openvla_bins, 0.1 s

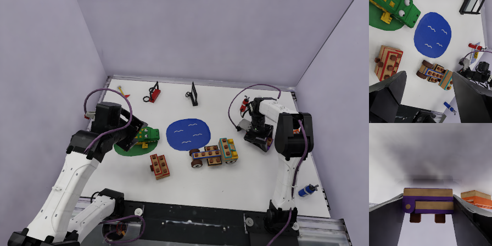R 402 102 979, 29 69 66, 55 -68 48, 63. L -171 33 743, 15 -16 98, 55 -81 -22, 73. Camera 882, 3 -56 -83

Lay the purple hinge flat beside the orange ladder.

129 129 131 128 128 128 62 128 128 128 128 128 128 207
